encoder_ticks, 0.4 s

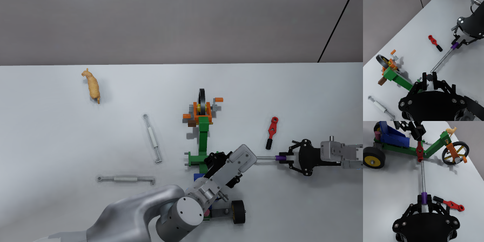R joints 43 40 -48 -50 28 -29 71, 498 -178 51, 14 89 -43, 95 0 31, 12. L joints -50 35 75 -112 -63 38 36, 467 -34 120, 70 -48 -54, -66 -71 -23, 12. Camera 110 81 1052, 44 0 -90, 1 -100 0
2539,2507,1505,1475,2365,1718,2861,12,1480,2450,2906,774,1326,2477,2454,12

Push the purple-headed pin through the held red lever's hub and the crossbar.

2544,2505,1490,1468,2358,1724,2851,0,1480,2456,2906,772,1327,2474,2451,0
